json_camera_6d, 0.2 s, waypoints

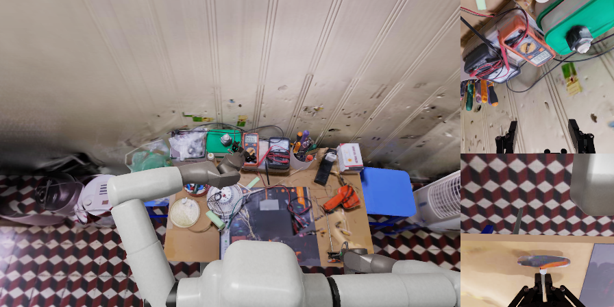R 479 466 1268, 0 26 96, -100 0 0, 4. L 63 -17 1136, 25 -28 92, -79 -61 3, 69. Camera 1361, -1 -43 -90
{"right": {"position": [0.479, 0.466, 1.268], "rotation": [0.002, 0.965, -0.263, -1.000, 0.002, 0.000], "gripper": 0.004}, "left": {"position": [0.063, -0.017, 1.136], "rotation": [-0.556, 0.740, 0.380, -0.792, -0.610, 0.030], "gripper": 0.069}}

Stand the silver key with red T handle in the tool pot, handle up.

{"right": {"position": [0.473, 0.456, 1.242], "rotation": [-0.053, 0.959, -0.277, -0.998, -0.059, -0.015], "gripper": 0.000}, "left": {"position": [0.063, -0.017, 1.136], "rotation": [-0.555, 0.740, 0.380, -0.792, -0.610, 0.031], "gripper": 0.070}}
